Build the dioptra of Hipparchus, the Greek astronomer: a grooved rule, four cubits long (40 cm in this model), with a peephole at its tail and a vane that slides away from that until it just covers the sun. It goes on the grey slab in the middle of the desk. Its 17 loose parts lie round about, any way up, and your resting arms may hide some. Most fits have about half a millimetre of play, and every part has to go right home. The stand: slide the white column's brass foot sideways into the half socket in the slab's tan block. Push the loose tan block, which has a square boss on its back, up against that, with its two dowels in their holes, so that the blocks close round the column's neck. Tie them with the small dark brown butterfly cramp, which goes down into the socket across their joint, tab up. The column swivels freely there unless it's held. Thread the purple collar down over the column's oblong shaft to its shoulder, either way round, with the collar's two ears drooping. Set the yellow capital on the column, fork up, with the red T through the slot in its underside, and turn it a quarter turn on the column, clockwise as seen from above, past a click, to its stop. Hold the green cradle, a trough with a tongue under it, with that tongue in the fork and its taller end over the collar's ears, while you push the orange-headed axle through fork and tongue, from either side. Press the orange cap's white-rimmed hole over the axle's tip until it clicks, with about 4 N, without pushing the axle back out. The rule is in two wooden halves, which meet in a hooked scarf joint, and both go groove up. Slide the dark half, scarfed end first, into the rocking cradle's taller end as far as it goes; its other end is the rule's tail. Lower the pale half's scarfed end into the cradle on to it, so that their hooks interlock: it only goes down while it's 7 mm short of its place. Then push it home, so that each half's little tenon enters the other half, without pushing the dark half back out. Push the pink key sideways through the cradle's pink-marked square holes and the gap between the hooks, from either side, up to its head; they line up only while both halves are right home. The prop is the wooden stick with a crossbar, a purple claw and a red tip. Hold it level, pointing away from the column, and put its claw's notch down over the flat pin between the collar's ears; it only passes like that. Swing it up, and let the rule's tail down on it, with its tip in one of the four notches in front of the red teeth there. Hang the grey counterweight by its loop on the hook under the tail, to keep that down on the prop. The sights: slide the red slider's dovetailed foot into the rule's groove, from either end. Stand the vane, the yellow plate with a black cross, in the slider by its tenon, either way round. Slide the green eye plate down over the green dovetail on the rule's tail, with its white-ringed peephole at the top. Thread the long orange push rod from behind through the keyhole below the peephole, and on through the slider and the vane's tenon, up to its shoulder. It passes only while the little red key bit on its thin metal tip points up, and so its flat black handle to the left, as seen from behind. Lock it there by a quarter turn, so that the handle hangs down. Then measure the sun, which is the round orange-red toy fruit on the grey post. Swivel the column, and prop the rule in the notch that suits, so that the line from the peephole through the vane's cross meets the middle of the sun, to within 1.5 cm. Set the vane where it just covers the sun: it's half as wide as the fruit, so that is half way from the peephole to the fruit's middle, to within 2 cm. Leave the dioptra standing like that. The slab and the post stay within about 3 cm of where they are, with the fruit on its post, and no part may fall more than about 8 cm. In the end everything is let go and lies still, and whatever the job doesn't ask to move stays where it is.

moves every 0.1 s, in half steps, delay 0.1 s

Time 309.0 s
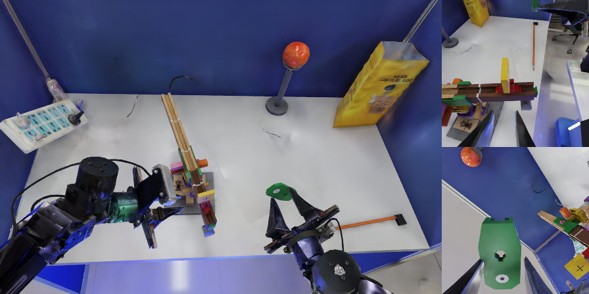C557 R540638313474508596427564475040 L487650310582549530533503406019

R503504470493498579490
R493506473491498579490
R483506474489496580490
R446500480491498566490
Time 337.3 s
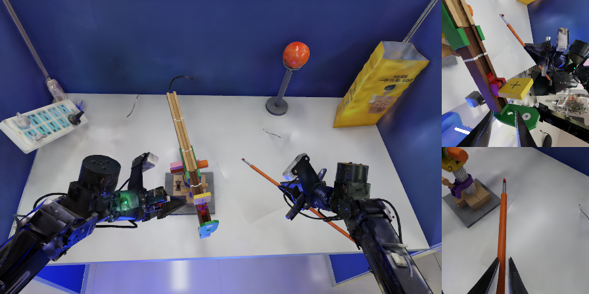C557 R544671335444564553570503571008 L489649309582551528554416495023

R439430543507566504492 L502496501432462476500
R446430507508562507492 L502496501434462476500
R452436471508558507492 L502496499434462476500
R469454435507542506492 L502496501434462476500
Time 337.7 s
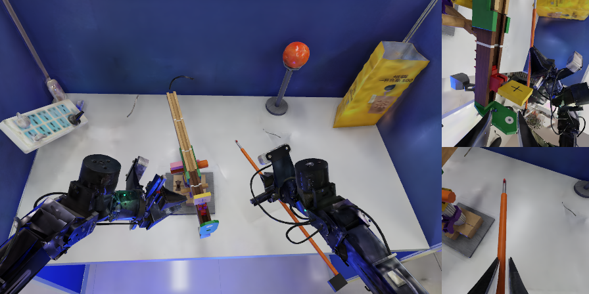C557 R531662334464565567589502546008 L489649310582551527538417541023

R483468416507530506492 L504496501434462476500
R492478408507522504492 L504498499434462476500
R490484405507518504492 L504498499434462476500
R493488410507518506492 L502498501434462476500
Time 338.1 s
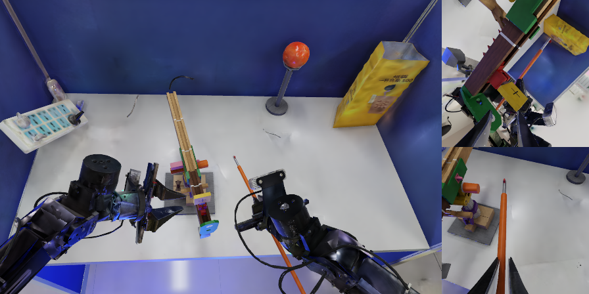C557 R527659314471564571593501538008 L490648310582550527512438578023

R496490413507518506492 L502498501432464478500
R498494416507516506492 L502498499432464478500
R497494420508516509492 L503498497432464478500
R496494422510514509492 L508502500441468481500
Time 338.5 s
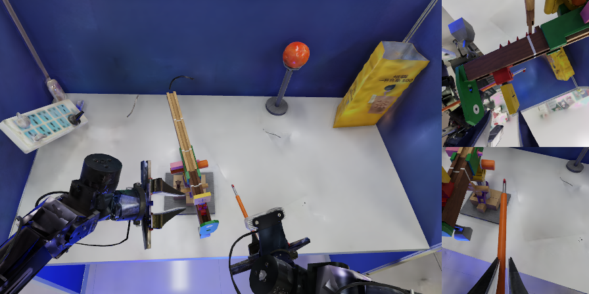C557 R525661295474564572594499535008 L490648311583550525486474596023

R496496422511514512492 L516506501449472483500
R494496423511512514492 L524510505470484489500
R489496426510512515492 L527516508487492496500
R478494435508510515492 L528518510
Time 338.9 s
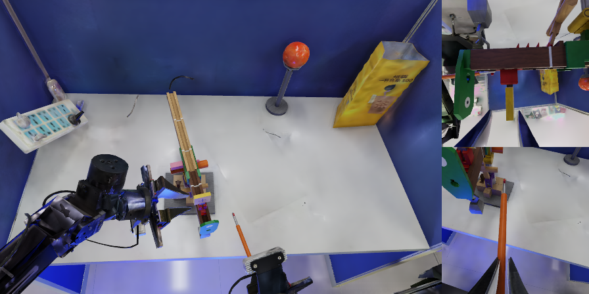C557 R525663279477562575594496533008 L494650311584549524475497597023

R468494440506508514492 L528516510
R457494450502506513492 L525514507
R451496454501504511492 L522512504
R446492470501502511492 L512506503
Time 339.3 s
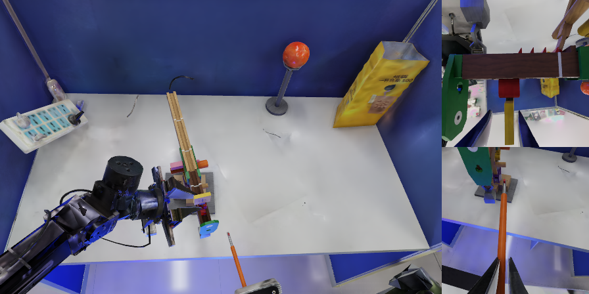C557 R518663268478560577596498529009 L499653312584549524474497597023

R443490481502500509492 L503502503
R455490503502498509492
R467492519502498507492
R478490517504496507492
